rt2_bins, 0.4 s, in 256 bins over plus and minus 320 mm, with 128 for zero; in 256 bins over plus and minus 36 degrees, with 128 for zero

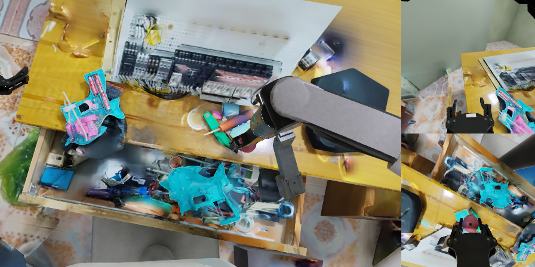R 311 -204 203, -1 0 -100, -30 95 1, 44. L 469 317 239, 79 -24 -57, -30 -95 -1, 70. Camera 153 0 966, 23 -12 -97, -3 -99 12

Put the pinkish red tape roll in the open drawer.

0 129 130 128 127 128 128 119 128 128 128 128 128 128 0
